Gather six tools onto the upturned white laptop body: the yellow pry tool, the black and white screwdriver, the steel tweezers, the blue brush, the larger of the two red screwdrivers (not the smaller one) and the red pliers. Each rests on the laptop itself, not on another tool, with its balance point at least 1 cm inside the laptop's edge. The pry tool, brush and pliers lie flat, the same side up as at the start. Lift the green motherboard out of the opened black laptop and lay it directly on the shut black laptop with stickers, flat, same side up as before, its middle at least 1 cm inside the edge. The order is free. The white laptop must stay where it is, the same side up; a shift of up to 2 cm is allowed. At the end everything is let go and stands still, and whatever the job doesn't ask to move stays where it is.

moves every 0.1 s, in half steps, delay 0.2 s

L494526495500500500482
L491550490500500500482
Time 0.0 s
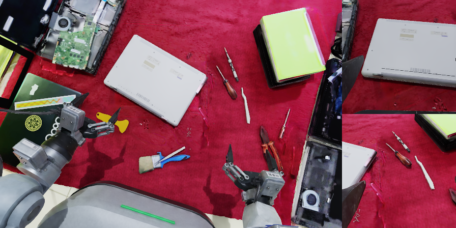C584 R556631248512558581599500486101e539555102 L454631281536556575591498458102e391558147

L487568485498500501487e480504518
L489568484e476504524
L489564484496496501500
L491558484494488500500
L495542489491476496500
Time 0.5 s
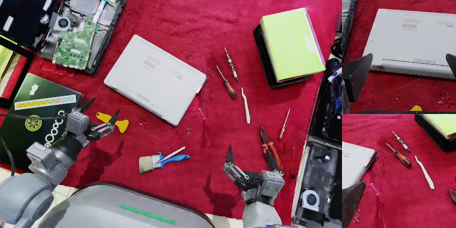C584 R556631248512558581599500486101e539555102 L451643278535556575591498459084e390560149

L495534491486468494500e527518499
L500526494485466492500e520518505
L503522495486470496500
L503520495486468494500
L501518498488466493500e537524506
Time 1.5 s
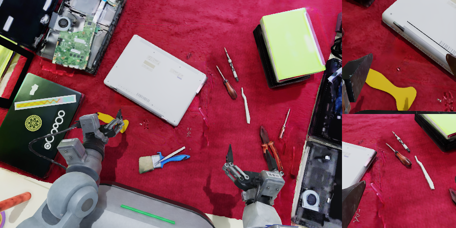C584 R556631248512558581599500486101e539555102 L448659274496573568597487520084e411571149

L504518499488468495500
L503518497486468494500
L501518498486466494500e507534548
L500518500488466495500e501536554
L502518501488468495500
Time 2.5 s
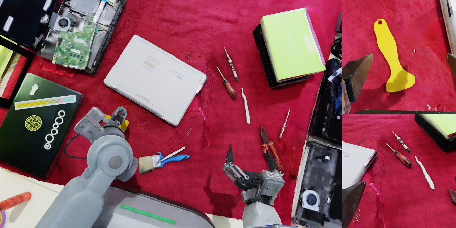C584 R556631248512558581599500486101e539555102 L445669270469589534563492578084e423586168

L492524494488468495500e506518550
L494514500493480498500e484512540
L492510500496492499500
L496512493
L491514492498494501500e462502521
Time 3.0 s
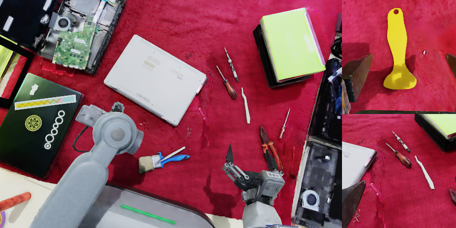C584 R556631248512558581599500486101e539555102 L444673269466592519545498589084e424590179

L491514490498494501500e453502530
L493510496498498501500
L496510493498496499500
L496508495e474500520
L498504499e473500520
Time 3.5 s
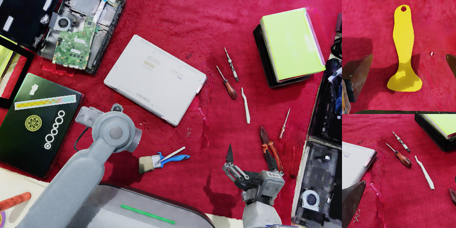C584 R556631248512558581599500486101e539555102 L442676267466593516541499591084e418590183

hold
hold
hold
hold
L499514498
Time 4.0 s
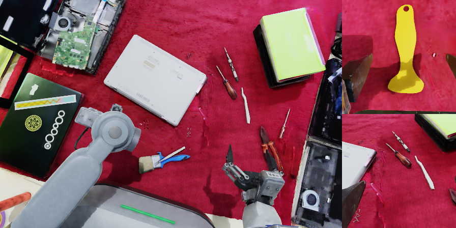C584 R556631248512558581599500486101e539555102 L442677267466593516540499592084e415590185

L497530497
L496534495
L497530497e480500524
L500524500e475500530
L497510505
L502510499500500500500
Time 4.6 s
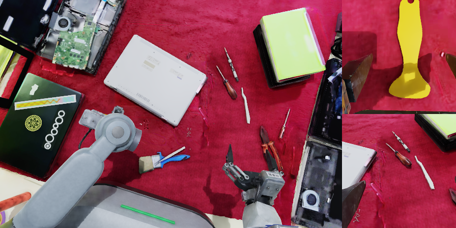C584 R556631248512558581599500486101e539555102 L441683266466593515539499592084e413590187

L500512500
L499516498e484500523
L502516499e481500526
L499514504
L502508501
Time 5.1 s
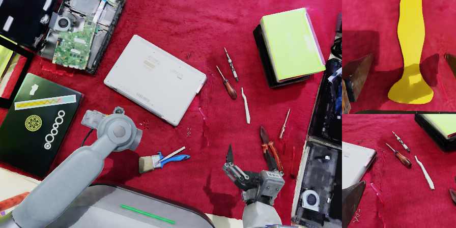C584 R556631248512558581599500486101e539555102 L441687266466593515539499592084e411590190

hold
hold
hold
L502502499500500500460
L502502499500500500460
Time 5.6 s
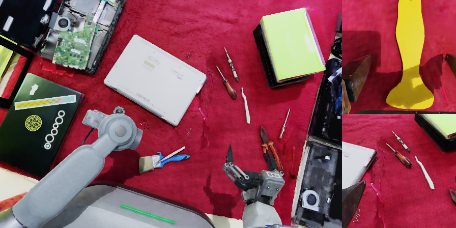C584 R556631248512558581599500486101e539555102 L441688267466593516539499592084e410590192

L502502499500500500460
L502502501500500500460e494500508
L499500498500500500460e494500508
L499500496500500500460
L497500497498500501460
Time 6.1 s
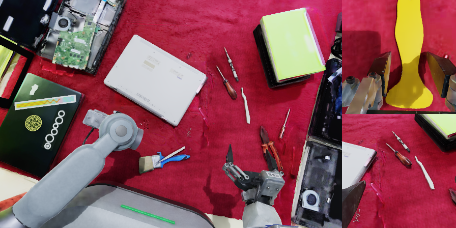C584 R556631248512558581599500486101e539555102 L441688267466593516539499592042e410590193

L497500497498500501460
L497500497
hold
hold
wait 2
L504472505500506500490
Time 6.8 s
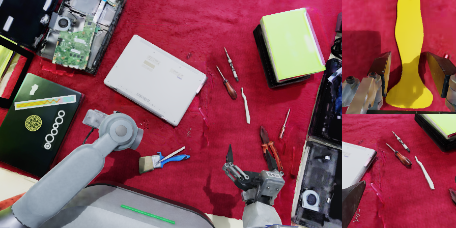C584 R556631248512558581599500486101e539555102 L441688267466593515539499592042e409590193

L507446510500512500490
L516440527502524499490
L521450531502536499490
L521458531504538499490
L523462531501538498490
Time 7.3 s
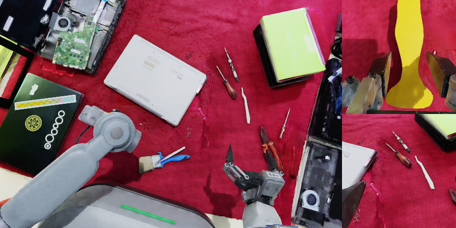C584 R556631248512558581599500486101e539555102 L443678270468593520554501584042e404588195

L521466529501538498490
L520466534504536499490
L521470529502538499490e482492509
L523472531502538499490e484494509
L520476532502536499490
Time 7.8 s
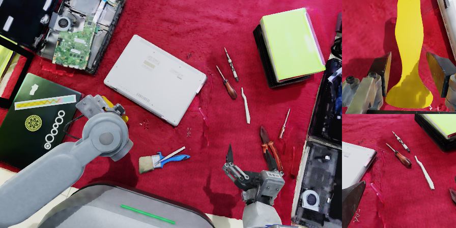C584 R556631248512558581599500486101e539555102 L448670277478593530580500560042e395585200

L520480532500536500490
L523482535502536499490
L524482535501538498490
L522488533500538500490e482490524
L523490537502538499490e487490527
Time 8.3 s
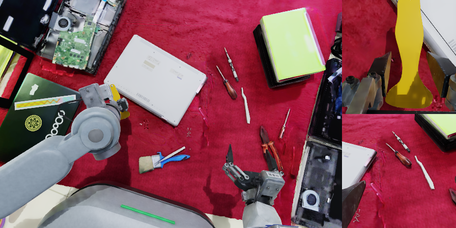C584 R556631248512558581599500486101e539555102 L452666284490593535596500529042e389582206

L523496537502536499490
L517498539502536501490
L521504538500536500490
L518508541500536500490e474470570
L518512543502536501490e476466578
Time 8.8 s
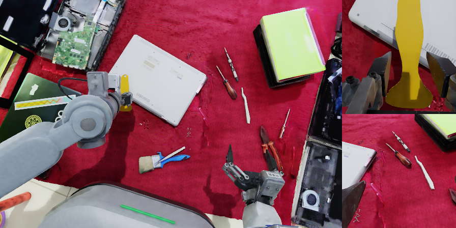C584 R556631248512558581599500486101e539555102 L459665293503593537600499495042e384578216

L518514543503538503490
L524522541501534502490
L518524543501528502490e503474570
L509518531501518502490e499472563
L502520522501506502490
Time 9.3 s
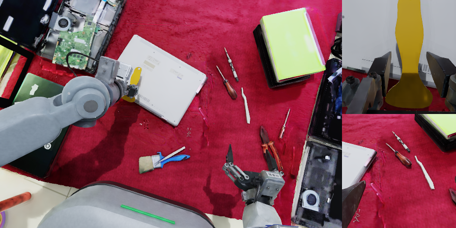C584 R556631248512558581599500486101e539555102 L466670302515593534593498464042e382573230

L506526513
L507526509e510494528
L505520509e507488533
L501514510
L500510508
